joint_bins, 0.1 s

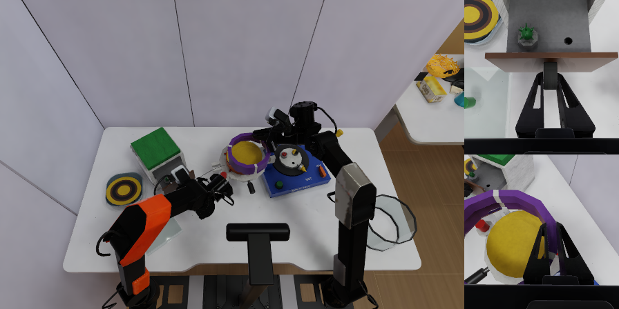R joints 21 118 -116 29 39 -25, 442 -47 232, 36 82 -44, 92 -40 -1, 11. L joints -49 103 -75 49 53 -80, 305 199 115, 61 46 -64, 60 -80 0, 14. Camera -81 49 943, 53 -2 -85, -1 -100 2

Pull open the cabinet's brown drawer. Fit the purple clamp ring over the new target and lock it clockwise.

128 133 116 135 128 128 0 128 128 128 128 128 128 0
